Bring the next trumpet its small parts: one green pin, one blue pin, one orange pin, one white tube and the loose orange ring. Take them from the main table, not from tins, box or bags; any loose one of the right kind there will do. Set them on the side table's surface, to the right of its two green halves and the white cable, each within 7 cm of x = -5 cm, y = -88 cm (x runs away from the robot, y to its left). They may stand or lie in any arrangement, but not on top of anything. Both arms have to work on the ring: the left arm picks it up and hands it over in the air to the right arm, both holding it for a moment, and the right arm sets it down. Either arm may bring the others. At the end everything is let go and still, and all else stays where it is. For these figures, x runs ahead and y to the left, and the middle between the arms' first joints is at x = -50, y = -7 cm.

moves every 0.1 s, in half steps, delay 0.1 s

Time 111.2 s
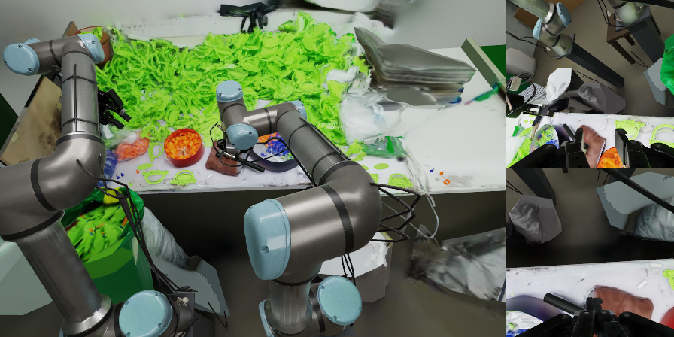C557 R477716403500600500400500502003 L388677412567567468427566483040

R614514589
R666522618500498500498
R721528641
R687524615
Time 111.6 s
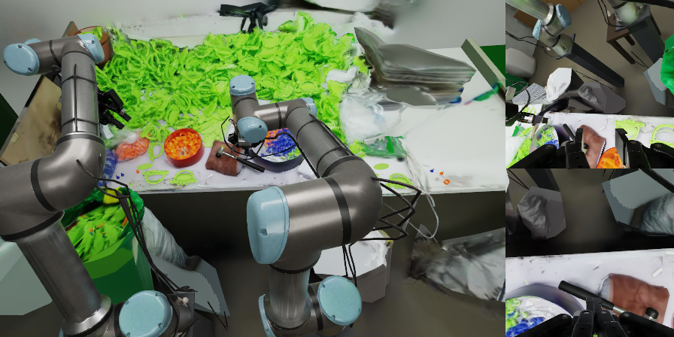C557 R489718412500600500400500502003 L388677412567567468427566483040

R729528620500496500498
R776534619
R731528592
R785534590500496500498
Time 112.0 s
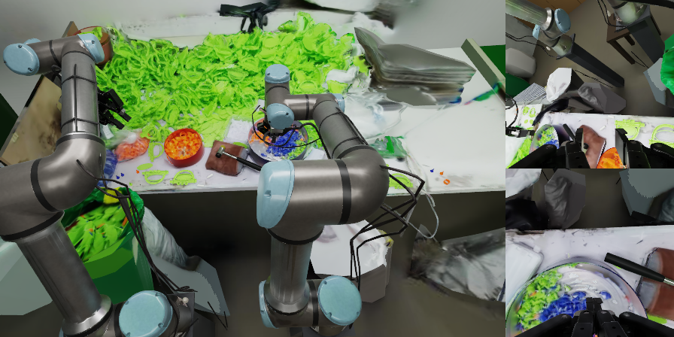C557 R516721427500600500400500500003 L388677412567567468427566483040

R716526560
R776534555500496500498
R712528537
R780536530500496500498
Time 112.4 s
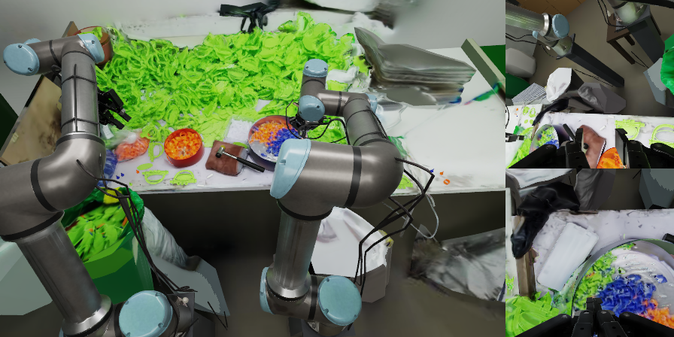C557 R546724436500600500400500499003 L388677412567567468427566483040

R719528518
R785538502500496500498
R720530495
R784538474
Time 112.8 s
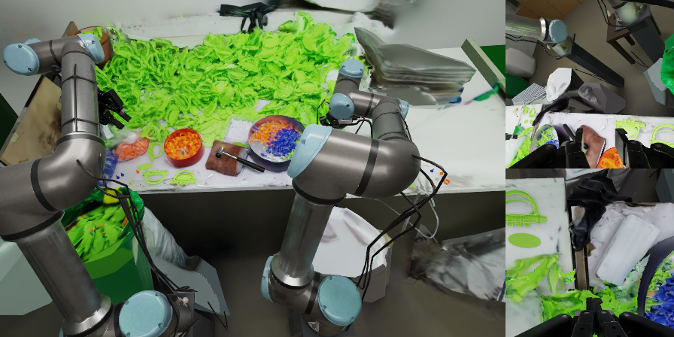C557 R576728439500600500400500498003 L388677412567567468427566483040

R720530474
R775538449500496500498
R711530455
R758538427
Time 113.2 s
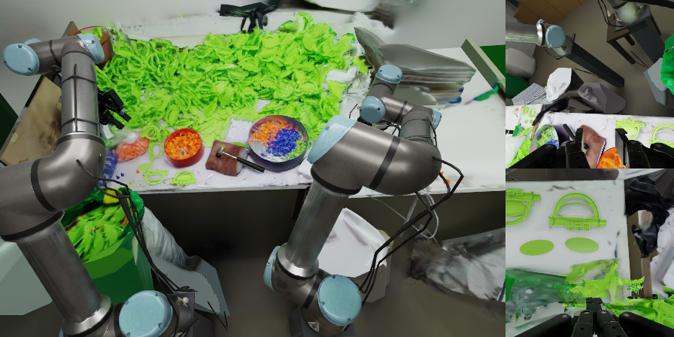C557 R606732436500600500400500497003 L388677412567567468427566483040

R695530440
R735536413500496500498
R753540388
R707534405
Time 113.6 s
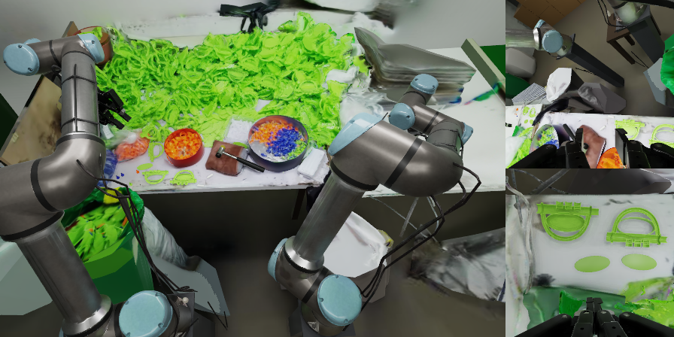C557 R633736428500600500400500495003 L388677412567567468427566483040

R709536390
R694534387
R675532390500498500498
R640526408
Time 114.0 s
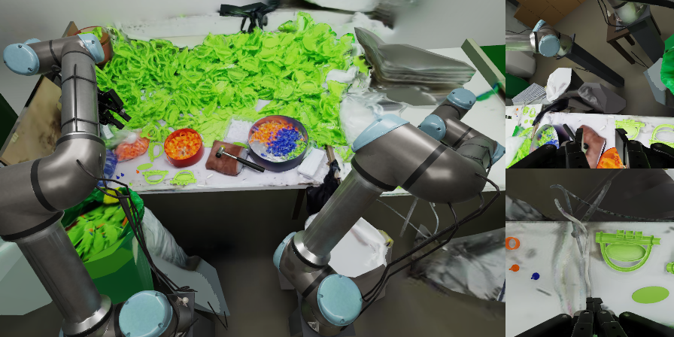C557 R658740415500600500400500494003 L388677412567567468427566483040

R593518436
R556512461
R530508479
R515504490
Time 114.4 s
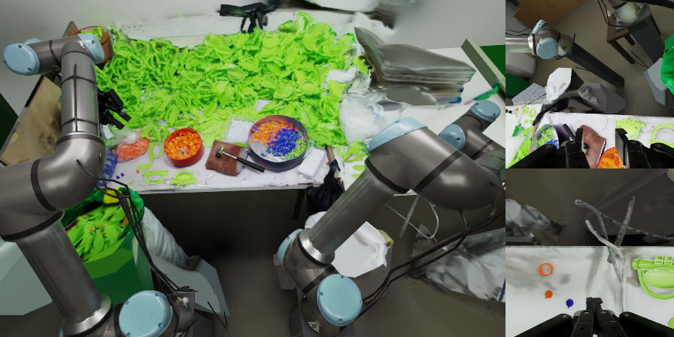C557 R672742406500600500400500494003 L388677412567567468427566483040

R506504498
hold
R496500504
R496500504
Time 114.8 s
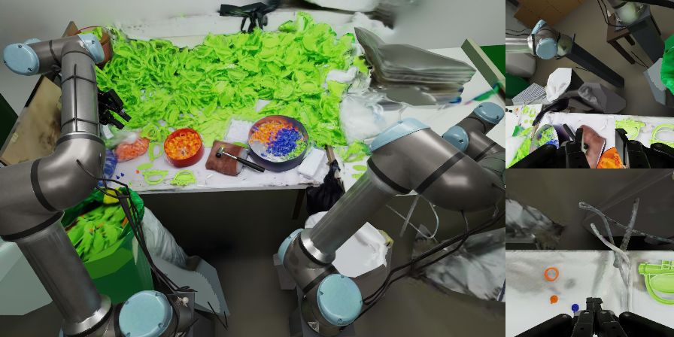C557 R674743405500600500400500494003 L388677412567567468427566483040

R496498504
R496498504
R497498503
hold
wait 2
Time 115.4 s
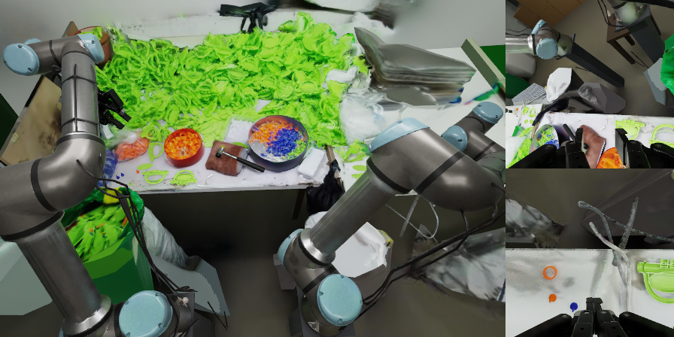C557 R673743405500600500400500494003 L388677412567567468427566483040

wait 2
R504508499
R507518499
R508526501
R508536501
R507542499
R504546499
R503548497
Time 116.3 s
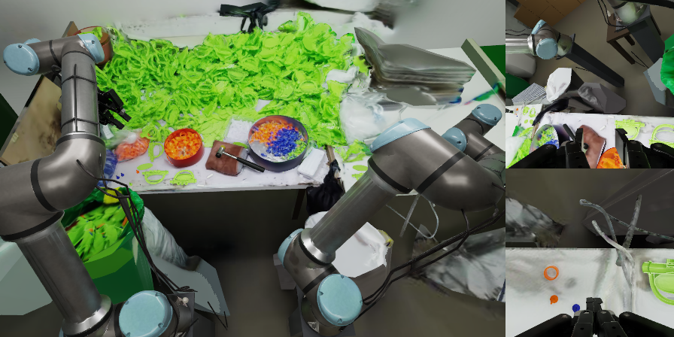C557 R674746406501600500400501494003 L388677412567567468427566483040

R501548499
R501548499
R500548497
R499544499
